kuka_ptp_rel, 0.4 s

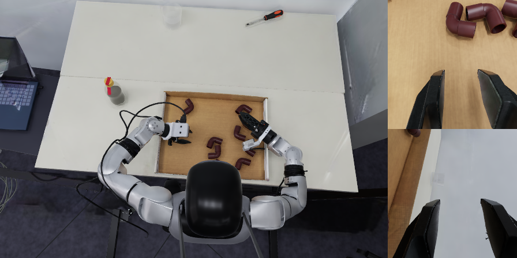R joints -19 -41 5 17 -68 -51 -21, 330 -112 119, 62 79 -1, -12 11 99, 38. L joints -47 63 -54 0 -31 4 -54, 262 70 51, 0 -75 -66, -99 7 -9, 32. Camera -24 53 1003, 32 0 -95, 5 -100 2

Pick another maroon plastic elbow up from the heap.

R: GRIP(37.8)
L: PTP_REL {A1 1.33, A2 -0.90, A3 -1.95, A4 -2.55, A5 5.04, A6 -15.82, A7 -7.22}
L: GRIP(30.3)
